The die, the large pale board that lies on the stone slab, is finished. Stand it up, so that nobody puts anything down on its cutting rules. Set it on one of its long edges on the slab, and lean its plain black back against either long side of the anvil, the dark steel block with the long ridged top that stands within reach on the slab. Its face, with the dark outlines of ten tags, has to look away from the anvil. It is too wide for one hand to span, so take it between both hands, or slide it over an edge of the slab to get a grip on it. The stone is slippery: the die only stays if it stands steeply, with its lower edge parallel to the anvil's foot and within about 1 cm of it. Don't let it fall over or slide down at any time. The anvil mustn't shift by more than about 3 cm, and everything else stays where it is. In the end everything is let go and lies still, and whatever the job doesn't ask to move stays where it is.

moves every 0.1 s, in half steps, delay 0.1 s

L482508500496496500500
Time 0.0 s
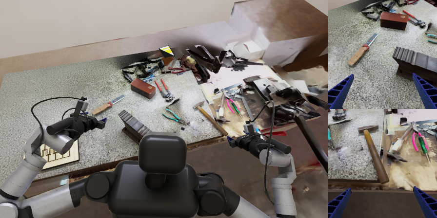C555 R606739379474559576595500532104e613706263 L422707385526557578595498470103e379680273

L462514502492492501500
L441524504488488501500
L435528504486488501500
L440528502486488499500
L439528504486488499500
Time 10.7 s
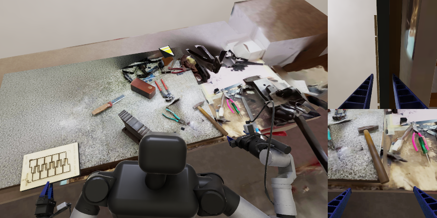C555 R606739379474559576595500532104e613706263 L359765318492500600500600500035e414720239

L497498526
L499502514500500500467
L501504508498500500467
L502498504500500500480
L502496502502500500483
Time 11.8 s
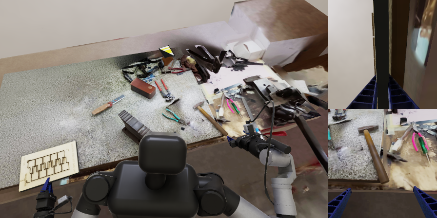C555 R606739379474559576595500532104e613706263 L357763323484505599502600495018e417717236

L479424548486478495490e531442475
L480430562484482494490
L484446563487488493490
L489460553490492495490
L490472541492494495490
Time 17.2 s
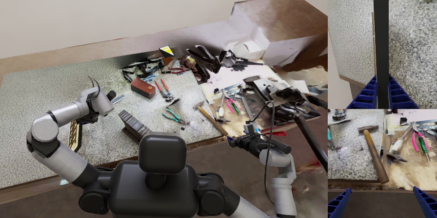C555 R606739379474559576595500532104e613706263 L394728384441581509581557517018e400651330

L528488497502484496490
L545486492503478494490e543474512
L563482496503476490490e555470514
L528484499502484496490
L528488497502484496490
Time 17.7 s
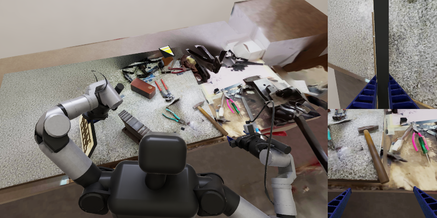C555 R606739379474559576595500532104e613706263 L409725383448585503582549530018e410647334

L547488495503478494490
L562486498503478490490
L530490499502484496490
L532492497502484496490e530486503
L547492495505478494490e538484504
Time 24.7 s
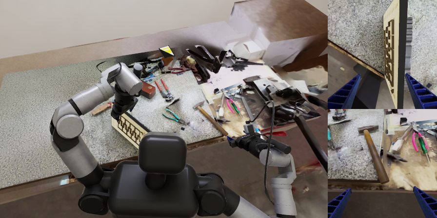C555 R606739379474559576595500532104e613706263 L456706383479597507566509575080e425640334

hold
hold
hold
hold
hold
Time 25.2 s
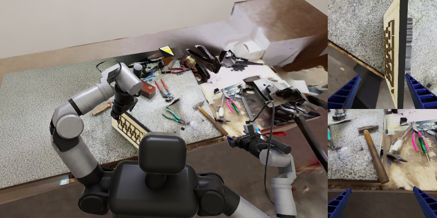C555 R606739379474559576595500532104e613706263 L456706383479597507566509575080e425640334

hold
hold
hold
hold
hold
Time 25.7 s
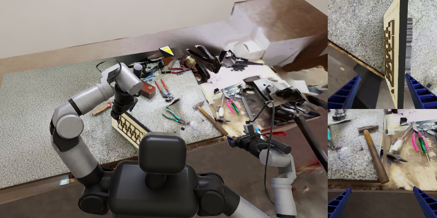C555 R606739379474559576595500532104e613706263 L456706383479597507566509575080e425640334

done
